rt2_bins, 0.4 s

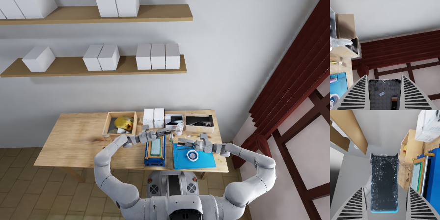R 474 -41 253, 21 98 1, 18 -2 -98, 90. L 562 35 270, 24 -97 3, -18 -1 98, 69. Camera -95 68 1306, 64 0 -76, -1 -100 -1

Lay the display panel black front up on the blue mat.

0 129 131 128 130 128 127 60 128 128 128 126 129 128 131
